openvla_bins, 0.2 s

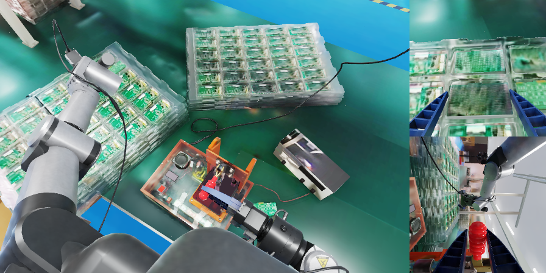R 7 134 620, -84 -49 25, -2 -42 -91, 28. L -453 -203 963, -51 -11 86, 70 -64 33, 99. Camera 917, 0 -47 -88

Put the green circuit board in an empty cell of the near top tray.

128 128 128 128 128 128 0 128 128 129 128 128 128 238
